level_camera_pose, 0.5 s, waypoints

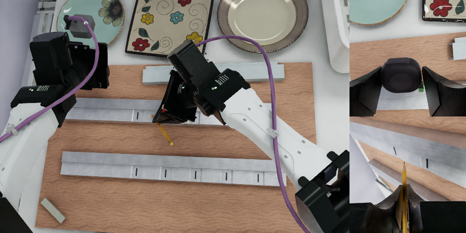R -154 765 234, -65 74 13, 71 67 -22, 5. L -310 738 349, 4 71 70, 99 8 -14, 58. Camera 841, -15 95 29, 99 15 0
R461691309435574513571567478005 L422685337504571570599508486058

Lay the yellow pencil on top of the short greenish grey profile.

R479686316427567510561558554000 L425686336507575565599504485038
